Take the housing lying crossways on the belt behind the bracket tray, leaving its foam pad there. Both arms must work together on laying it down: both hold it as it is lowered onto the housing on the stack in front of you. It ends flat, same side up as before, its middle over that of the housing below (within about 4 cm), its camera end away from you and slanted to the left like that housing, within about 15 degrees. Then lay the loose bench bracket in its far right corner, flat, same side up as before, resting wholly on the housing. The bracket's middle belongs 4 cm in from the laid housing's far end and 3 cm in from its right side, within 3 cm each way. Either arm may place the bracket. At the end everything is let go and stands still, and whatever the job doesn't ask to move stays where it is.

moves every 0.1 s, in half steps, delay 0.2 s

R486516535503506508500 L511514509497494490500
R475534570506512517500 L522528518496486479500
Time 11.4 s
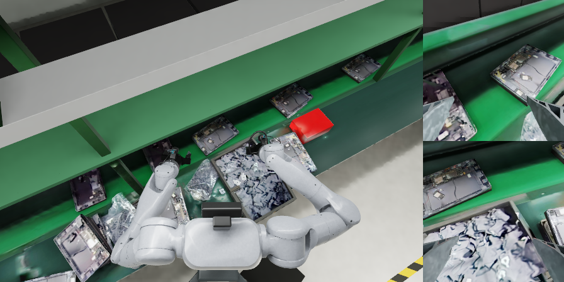C562 R550773386489581558599502515079e612731293 L455777383512559580599499485079e415760264

R457552598507518527500 L535540528493480471500
R450558615511522531500 L541546532492478465500e545524527
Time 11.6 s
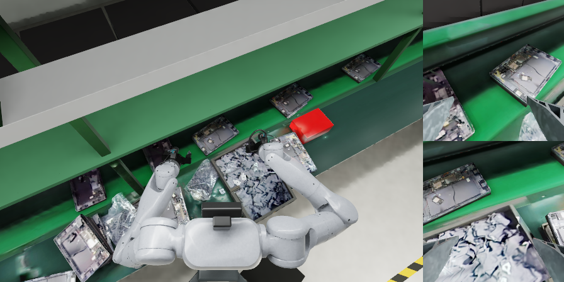C562 R549775391489579560599505512079e609733295 L456779384512560579599495488079e418761264

R444564627511522533500 L546550537492476459500e545520529
R440568630510522535500 L544556539490474461500
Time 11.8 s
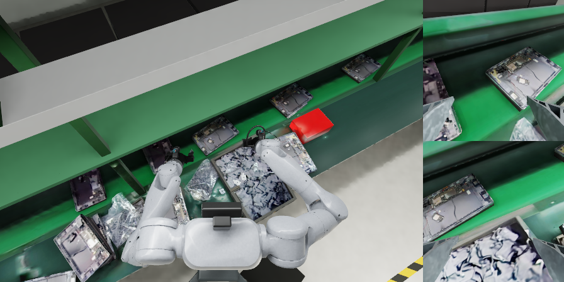C562 R545780402486575564599514505079e603739299 L460784387513560579599483497079e423765266

R445568625509522533500 L552560540488472459500
R446568615507520529500 L554558542488472457500
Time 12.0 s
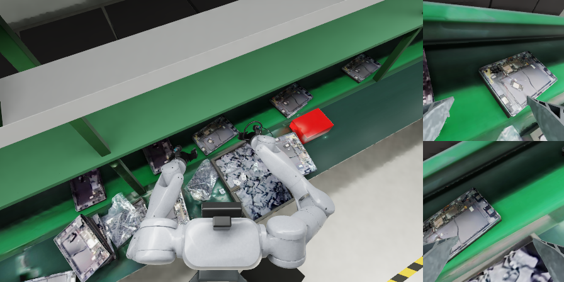C562 R540786415482570569596526498079e595744305 L464789391514561578595469506079e428767268

R456560594506514521500 L552558542490472457500
R462556572505508513500 L546556541490472459500
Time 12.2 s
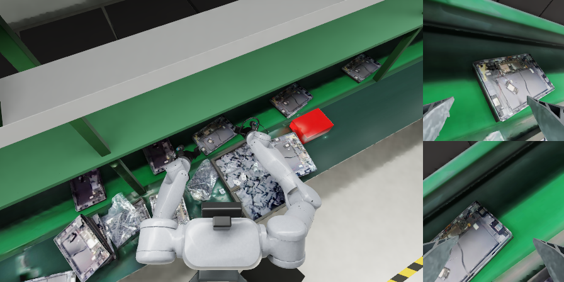C562 R536793428480565573592537492079e585747311 L469795395516561577588456517079e437769271

R477550548501504506500 L545554535490476461500
R483546530 L541546534492478465500
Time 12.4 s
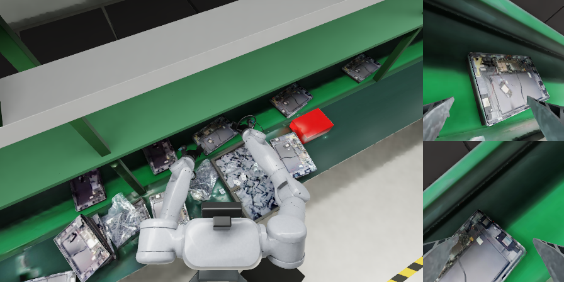C562 R532800437479562575589544489079e576747316 L474801399517561577578444528079e445771273

R490538521 L531538527493482471500
R492532515 L528530523494486477500
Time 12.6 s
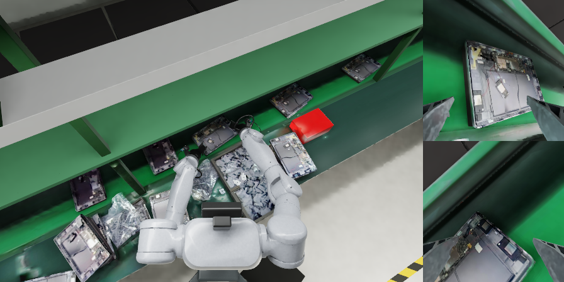C562 R530805441479562576588545488079e569746320 L478806402519561577567435536079e451771276

R495516510 L513516513497492488500
R498502504 L505504507
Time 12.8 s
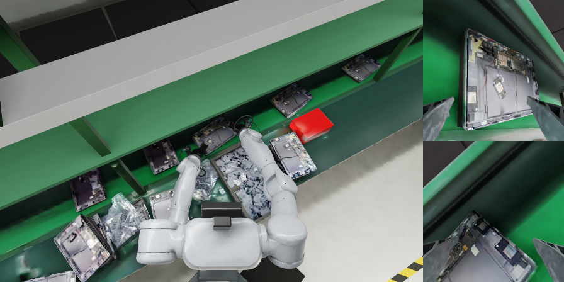C562 R530809443479562576588545488079e565745322 L481810405520561576558430541079e455771278

R498496504
hold
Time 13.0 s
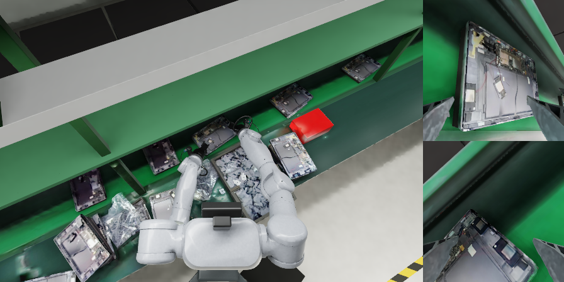C562 R529810444479562575588545488079e563744323 L483812406521561576555428543079e456771279

hold
hold
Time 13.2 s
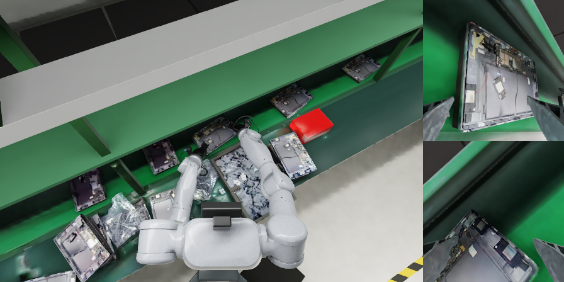C562 R529810444479562575588545488079e563744324 L483812406521561576555428543079e456771279

hold
hold
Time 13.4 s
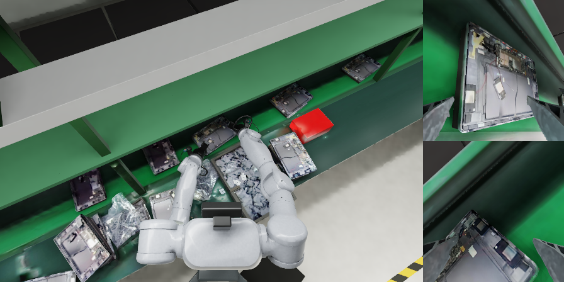C562 R529810444479562576588545488079e562744324 L483812406521561576555428543079e457771279

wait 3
R498518498 L506506499
R496536498 L512512497
R494542495 L512518497
R492534495 L508522499
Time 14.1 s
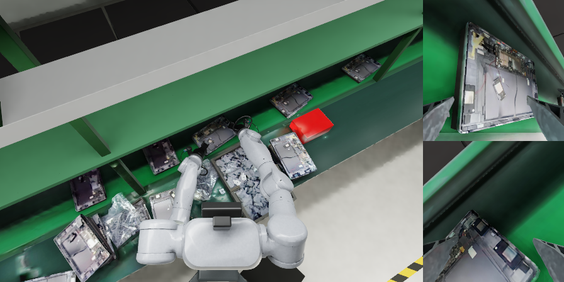C562 R529812444479561576588545488079e561744324 L483812406521561577554428543079e457771279

R492522495 L504522500
R492514495 L504520502
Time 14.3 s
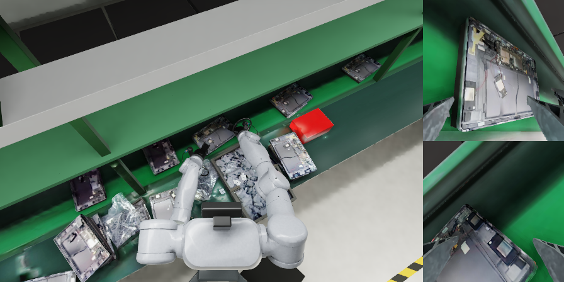C562 R529816444479562576588545488079e557743325 L484814406521561577554428543079e457771279

R490506495 L504516502
R489502493 L504512500
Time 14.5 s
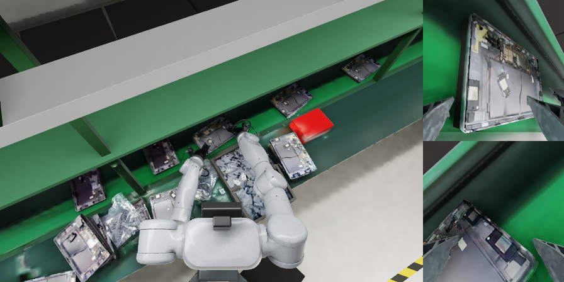C562 R528818443479562576588545488079e555743326 L484816406521561577554428543079e457771280

R485502488 L504508500
R488504485 L504506500
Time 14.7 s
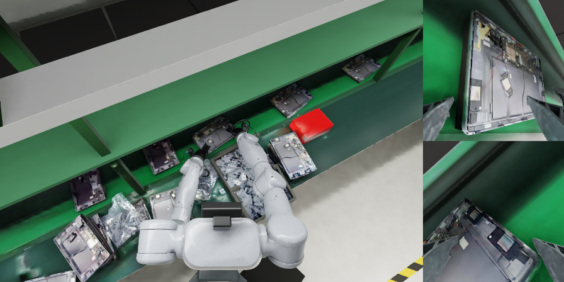C562 R527818443479562576588545488079e555743325 L485817407521561576554428543079e457770280

R484506484
R484506484
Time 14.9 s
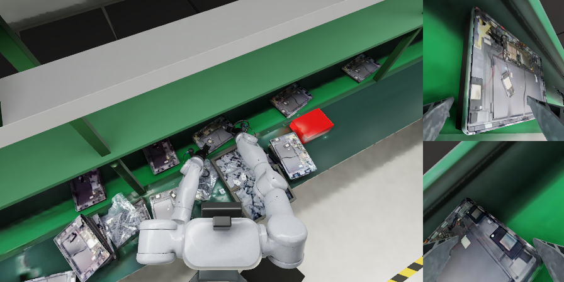C562 R526818442479562576589545488079e556745324 L485818407521561576554428543079e457770280

R489504489 L500496500
R493504493 L500492498502500498500
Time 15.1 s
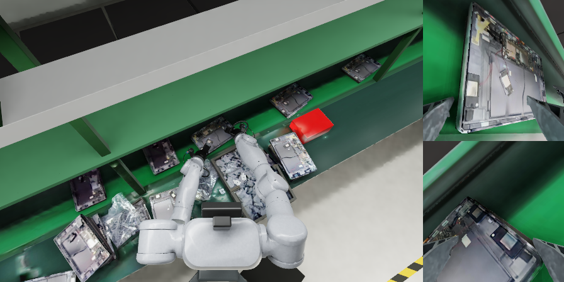C562 R525818441479562576589545488079e557746323 L485818407521561576554428543079e457770280

R496504496 L500480498509498493500
R498504496 L498470498513498487500
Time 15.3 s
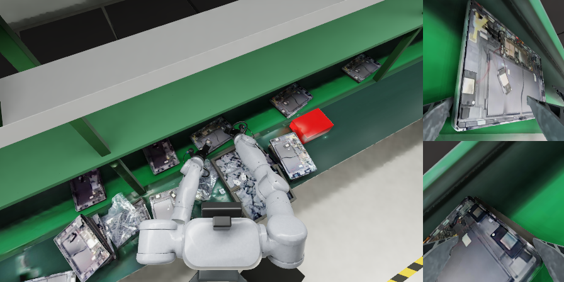C562 R524818440479562576589545488079e558746323 L485818407521561576554428543079e457770280

R496504496 L498462498516496486481
R496504496 L498458498520494486481
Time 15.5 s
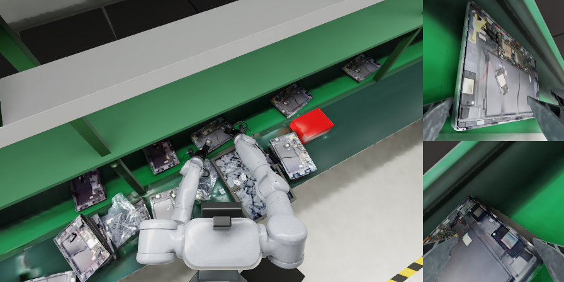C562 R524818440479562576589545488079e558746323 L485816407522558579551424541079e457771279

R498504496 L506452501520492484473
R498504496 L510452501520490484482
